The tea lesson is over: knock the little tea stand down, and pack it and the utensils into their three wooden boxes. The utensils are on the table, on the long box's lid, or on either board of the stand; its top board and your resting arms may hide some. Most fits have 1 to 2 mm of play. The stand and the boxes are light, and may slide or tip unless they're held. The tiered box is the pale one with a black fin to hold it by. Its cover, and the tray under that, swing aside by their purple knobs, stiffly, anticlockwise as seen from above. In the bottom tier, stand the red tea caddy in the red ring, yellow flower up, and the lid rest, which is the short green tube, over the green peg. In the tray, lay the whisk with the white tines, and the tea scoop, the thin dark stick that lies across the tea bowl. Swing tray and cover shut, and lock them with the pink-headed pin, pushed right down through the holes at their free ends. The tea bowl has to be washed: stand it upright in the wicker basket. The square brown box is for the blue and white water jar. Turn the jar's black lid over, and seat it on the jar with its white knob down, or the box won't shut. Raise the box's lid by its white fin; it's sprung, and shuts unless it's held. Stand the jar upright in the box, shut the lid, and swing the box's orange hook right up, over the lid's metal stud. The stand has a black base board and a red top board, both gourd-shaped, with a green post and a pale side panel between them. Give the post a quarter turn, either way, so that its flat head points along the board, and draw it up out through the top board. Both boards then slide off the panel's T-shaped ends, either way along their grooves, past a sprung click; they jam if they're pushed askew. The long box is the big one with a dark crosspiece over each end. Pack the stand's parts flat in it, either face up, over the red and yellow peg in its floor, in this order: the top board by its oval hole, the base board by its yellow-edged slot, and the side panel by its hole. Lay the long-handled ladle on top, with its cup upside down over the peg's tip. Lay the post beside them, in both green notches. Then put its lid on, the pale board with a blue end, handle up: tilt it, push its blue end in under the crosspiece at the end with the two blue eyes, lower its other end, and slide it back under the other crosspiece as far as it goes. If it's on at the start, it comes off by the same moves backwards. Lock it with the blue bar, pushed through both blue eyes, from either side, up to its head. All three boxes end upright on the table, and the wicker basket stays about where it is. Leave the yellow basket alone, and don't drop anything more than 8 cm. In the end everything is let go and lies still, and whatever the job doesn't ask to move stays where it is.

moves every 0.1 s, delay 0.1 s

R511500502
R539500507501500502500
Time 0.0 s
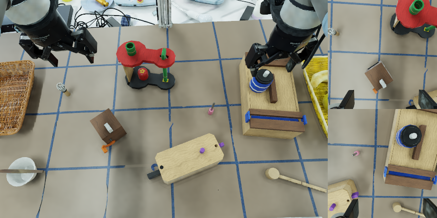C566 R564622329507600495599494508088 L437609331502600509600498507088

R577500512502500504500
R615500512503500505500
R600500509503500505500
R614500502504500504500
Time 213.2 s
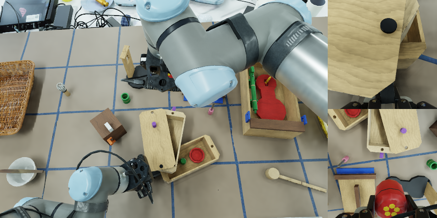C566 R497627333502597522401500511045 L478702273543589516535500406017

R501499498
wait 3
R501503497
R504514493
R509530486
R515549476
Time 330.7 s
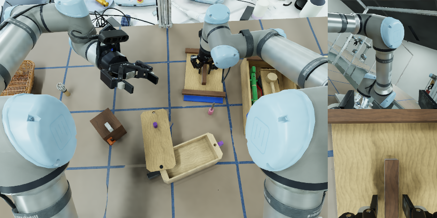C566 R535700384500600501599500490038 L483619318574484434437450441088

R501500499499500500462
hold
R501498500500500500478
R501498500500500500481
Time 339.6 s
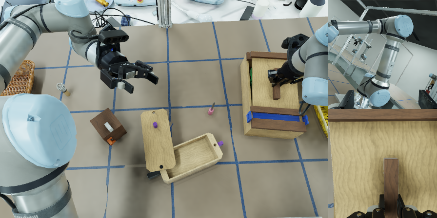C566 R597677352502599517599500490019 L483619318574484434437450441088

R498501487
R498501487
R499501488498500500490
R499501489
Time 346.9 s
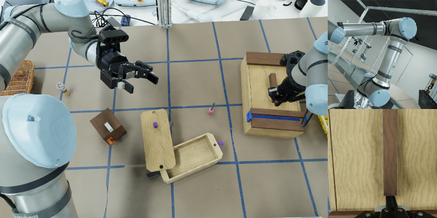C566 R595680334500600500599500489002 L483619318574484434437450441088

R499496493
R499487492
R499479492
R499473493
R500468495
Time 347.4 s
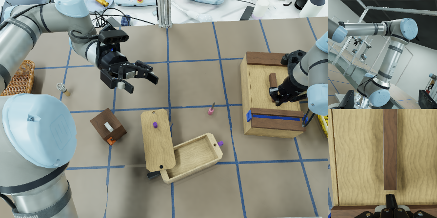C566 R594677333500600500599500489002 L483619318574484434437450441088

R500474498
R500482499
R500489499
R500494499
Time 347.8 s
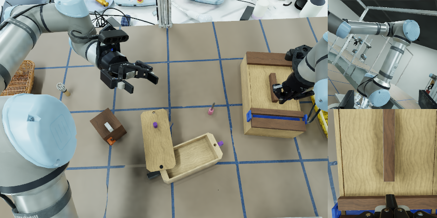C566 R594671332500600500599500489002 L483619318574484434437450441088

R500497499
hold
hold
hold
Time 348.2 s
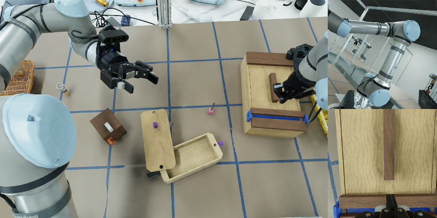C566 R594670332500600500599500489002 L483619318574484434437450441088

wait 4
L498501500
L491503500502499500500
L481506499505499500500
L469510498509498500500
L456515496514497501500
L443521495517496502500
L432527492521495503500
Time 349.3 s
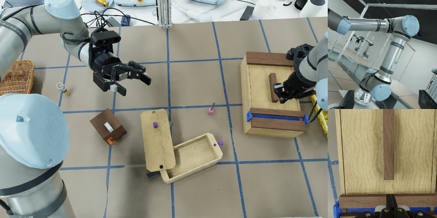C566 R594670332500600500599500489002 L477621317575488435438454437088

L422533490524494505500
L414539487527493508500
L407545484529492510500
L402550481530491513500
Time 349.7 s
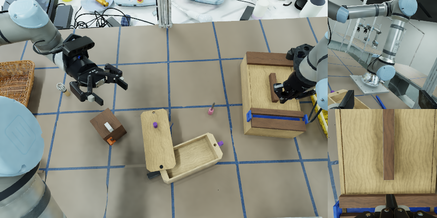C566 R594670332500600500599500489002 L459629315578504437442465426088

L398555478530490517500
L395559475530490520500
L393561473530489523500
L391563470529488526500
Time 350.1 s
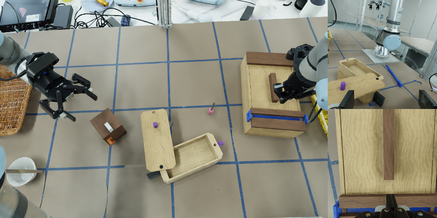C566 R594670332500600500599500489002 L435641310580528448452479415088

L391563468527487529500
L392561465525487531500
L394559463522486533500
L397555461519485534500
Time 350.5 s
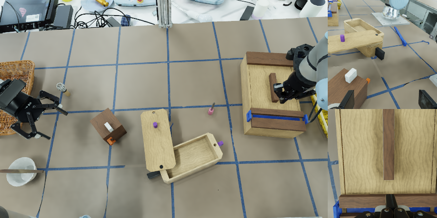C566 R594670332500600500599500489002 L409656303575557466465490407088

L401550459517485535500
L407544457514484534500
L413538456512484533500
L421533456509485531500
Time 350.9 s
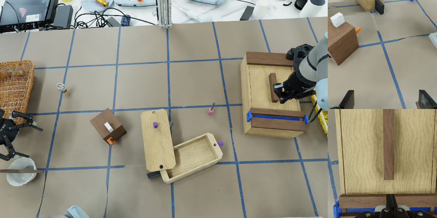C566 R594670332500600500599500489002 L385669293558580485479497402088

L430527458507486528500
L440522461505487525500
L450517465504488522500
L461513471503490517500
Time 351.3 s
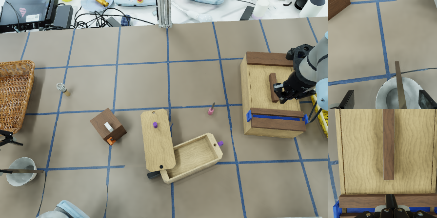C566 R594670332500600500599500489002 L367676283539592496491500400088

L472508479502493513500
L483505486501496508500
L490503492500498505500
L495502496
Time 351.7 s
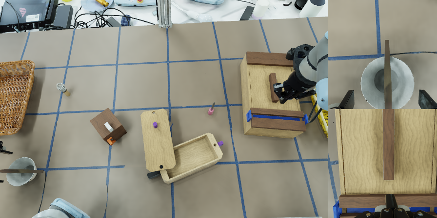C566 R594670332500600500599500489002 L360678277528596500497501400088

L497501498
hold
hold
hold
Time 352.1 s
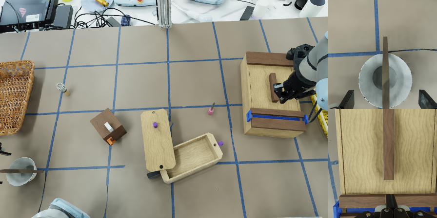C566 R594670332500600500599500489002 L358679276526597500498500400088

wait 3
L501502500500500500460
L502505500500500500460
L503507500500500500460
L503509500
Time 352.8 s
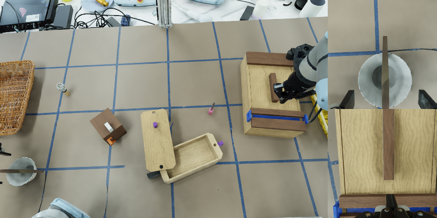C566 R594670332500600500599500489002 L358679276526597500498500400080

L504510500500500499460
L504510500500500499471
L504510500500500499480
L504510501500500500481
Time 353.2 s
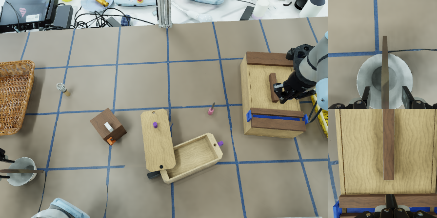C566 R594670332500600500599500489002 L359681276526597500498500400040

L504514501500500500495
L505517501
L505517501
L506519500
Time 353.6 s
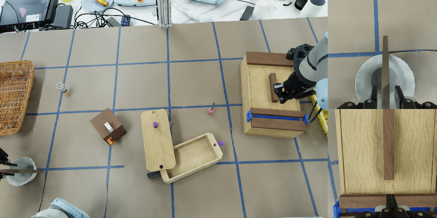C566 R594670332500600500599500489002 L360684276526597500498500400028

L507521500
L506519500
L505515501
L504510501
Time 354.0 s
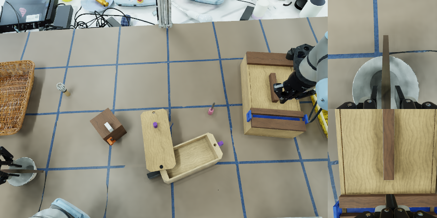C566 R594670332500600500599500489002 L361689276526597500498500400028

L502505501500500500472
L501501501500500500472
L501500501500500500472
hold
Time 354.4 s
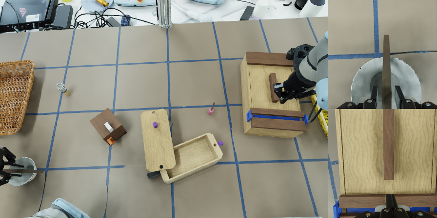C566 R594670332500600500599500489002 L362691276526597500499500400020

L501499500500500500487
L501499500500500500487
L501490500500500500487
L501480500
L516463501500492499490
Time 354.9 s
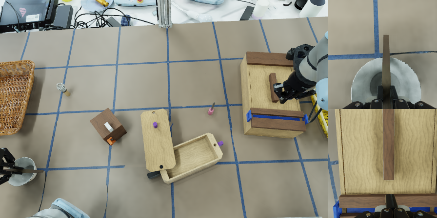C566 R594670332500600500599500489002 L362690276526597500499500400013

L531449502500484499490
L546438503500476499490
L556432503500471500490
L561430503500468500490
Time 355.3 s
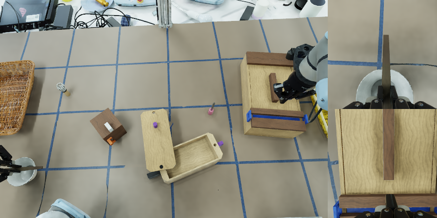C566 R594670332500600500599500489002 L368679276526597503510500400013

L548446502500475500490
L550446502500475500490
L551444502500474499490
L556438502500471499490
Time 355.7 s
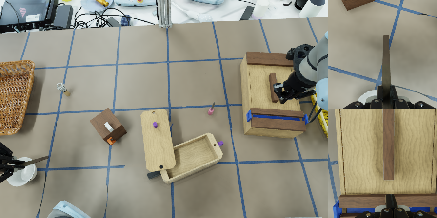C566 R594670332500600500599500489002 L380664277525597509533500406013

L545450502500477500490
L532464501500484500490
L519479500500491500490
L510489500500496500490
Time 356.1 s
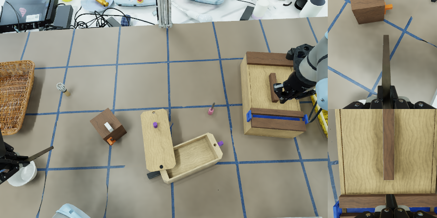C566 R594670332500600500599500489002 L391652278523597513551500414013

L505495500
L503497501
L502498501
hold
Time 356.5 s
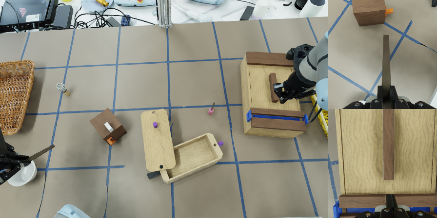C566 R594670332500600500599500489002 L393651278522597514553500415013

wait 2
L501499501
L504500504
L508501509499500500490
L514503516498499501490
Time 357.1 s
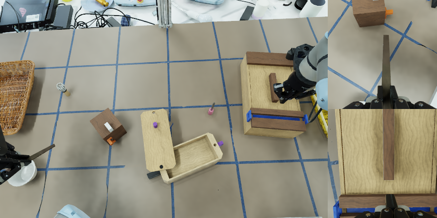C566 R594670332500600500599500489002 L394650278522597514553500415013

L520504522
L529505529497499502490
L538507534497499503490
L549508539497500504490
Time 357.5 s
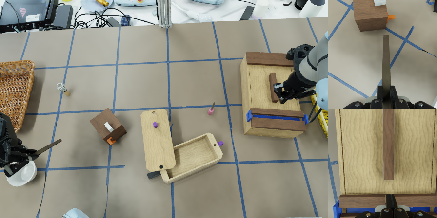C566 R594670332500600500599500489002 L398651283521597512554499416013

L560510542497499504490
L573512543498499504490
L586514543499499504490
L599516539500499503490
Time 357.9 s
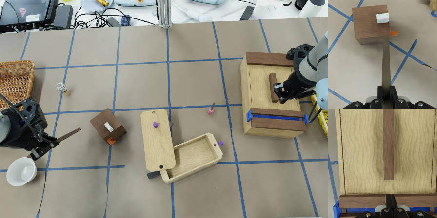C566 R594670332500600500599500489002 L411653293518598510554498416013

L611518533501499503490
L621520525501498502490
L630521515502498501490
L602517508
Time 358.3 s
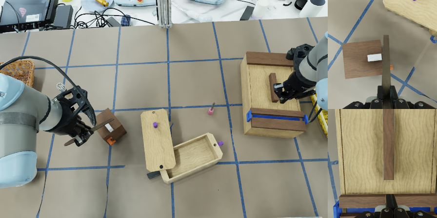C566 R594670332500600500599500489002 L437657302516598510555500417013

L605518499502498499490
L608518489502498499490
L617520480503498498490
L622522470503498497490
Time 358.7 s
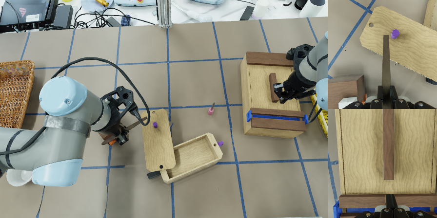C566 R594670332500600500599500489002 L463662303516598512556501417013

L620522461503498496490
L612521455502499496490
L600519453502499496490
L585517455501499496490
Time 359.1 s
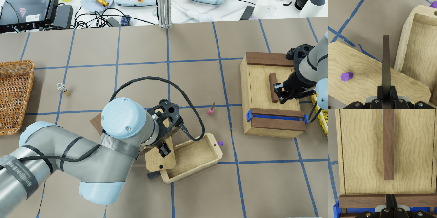C566 R594670332500600500599500489002 L492667295518597514558501418013

L567514461501499497490
L548511470
L530507480
L517504489
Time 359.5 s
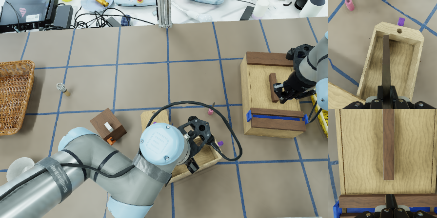C566 R594670332500600500599500489002 L510670285521597515558500419013

L508503494
L504502498
hold
hold
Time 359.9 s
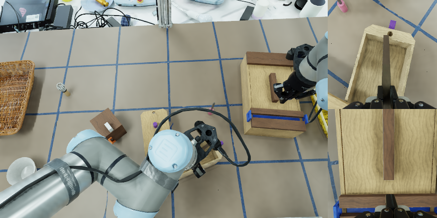C566 R594670332500600500599500489002 L513671283521597515558500419013

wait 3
L499505500
L499511499499500500490
L499517499
L498521498
L499522499
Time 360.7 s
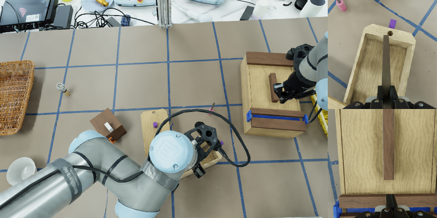C566 R594670332500600500599500489002 L513673283521597515558500419013

L499524499
L499524500
L499524500
L499521500500508500490
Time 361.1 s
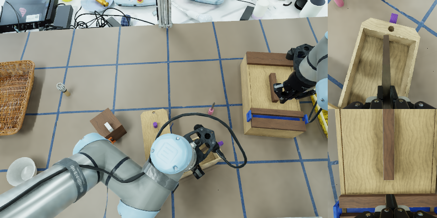C566 R594670332500600500599500489002 L513678283521597515558500419013

L499519500500516501490
L499518499500522501490
L499518499500524501490
L499514499500519500490
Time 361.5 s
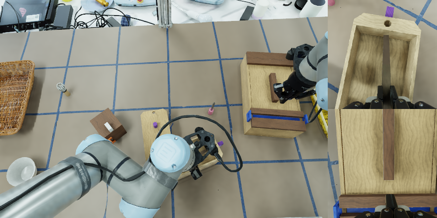C566 R594670332500600500599500489002 L513683283522597513550500413013

L499510500499513500490
L499506500499507500490
L499503500499504500490
L499502499500502500514
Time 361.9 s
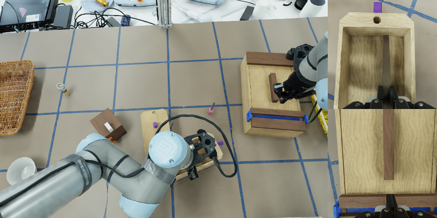C566 R594670332500600500599500489002 L513686283523597509538500408013

L499501500500501500510
L499500500500500500510
L499500500500500500510
L496491499
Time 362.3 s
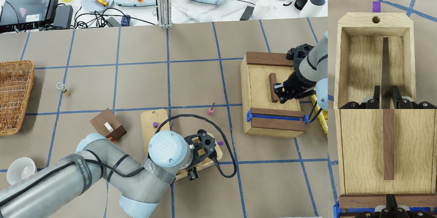C566 R594670332500600500599500489002 L513686283524597509537500407022

L494481498
L492472497
L491465496
L493447497500500500506
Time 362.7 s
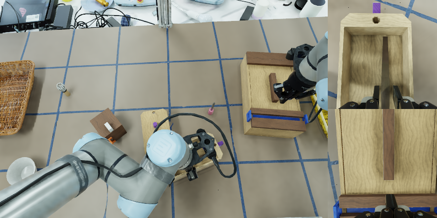C566 R594670332500600500599500489002 L512682283523597509537500407023

L494432498500500500506
L496418498500500500506
L497409498500500500506
L498428498
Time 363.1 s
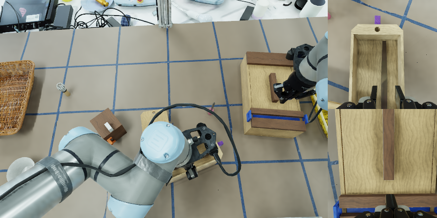C566 R594670332500600500599500489002 L511668282523597509537500407029

L498426498
L498423498
L499415499
L499408498
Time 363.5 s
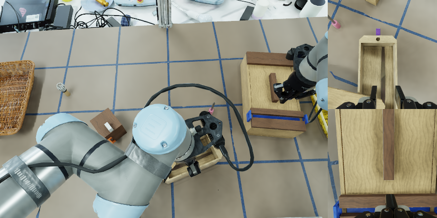C566 R594670332500600500599500489002 L511649282523597509537500407029

L499428498
L499450498
L499471498
L499485499
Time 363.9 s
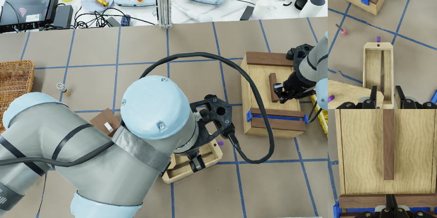C566 R594670332500600500599500489002 L511631282523597509537500407029

L499494499
hold
L500504500
L500506500
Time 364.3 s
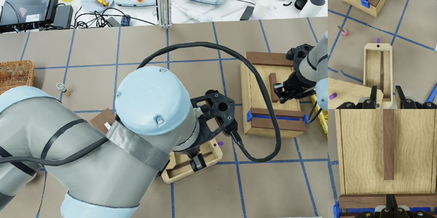C566 R594670332500600500599500489002 L510627282523597509537500407029

L500507500
L500507500
L500507500
L500505500
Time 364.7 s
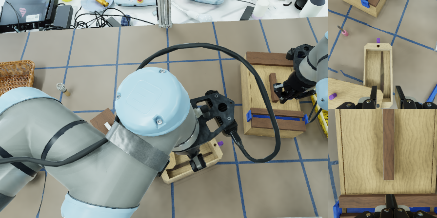C566 R594670332500600500599500489002 L510628282523597509537500407029

L500503500
hold
hold
hold
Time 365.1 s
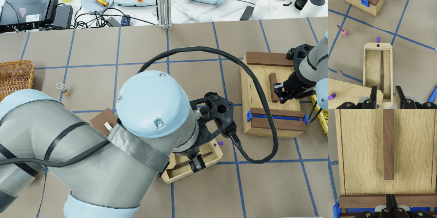C566 R594670332500600500599500489002 L510629282523597509537500407029

L500498501
L492504508500498501500
L470520526502491504500
L433543551504480509500
L386570572507468515500
L398561562506471514500
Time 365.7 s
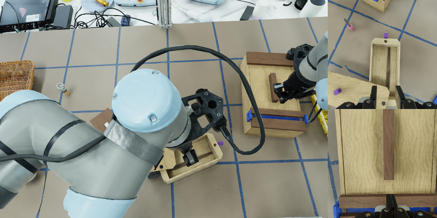C566 R594670332500600500599500489002 L504634287519597512543502410029

L420546544505478511500
L391556543506471514500
L348572540507461520500
L365562532506466517500
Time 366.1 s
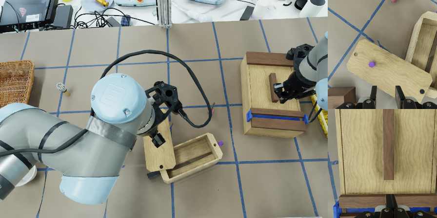C566 R594670332500600500599500489002 L479648301504598519562513423029

L395546520504474513500
L369552505504468517500
L400538500503475513500
L358551483504464519500
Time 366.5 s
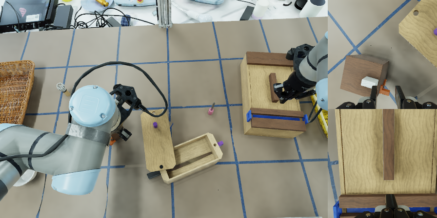C566 R594670332500600500599500489002 L448662307485596522578525443029

L389539482503471515500
L362544460503463520500
L396532464502472515500
L382534443502467519500
